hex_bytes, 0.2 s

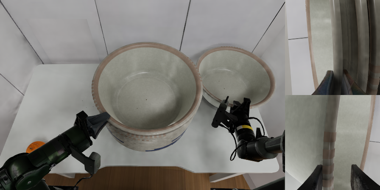R 376 666 347, 22 41 89, 10 -91 39, 24. L -113 484 212, 66 26 70, -19 97 -18, 7. Camera 804, -1 86 51, 100 1 0

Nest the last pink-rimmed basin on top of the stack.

7FE804804800800800C0C8007FB7FC800800800FFF
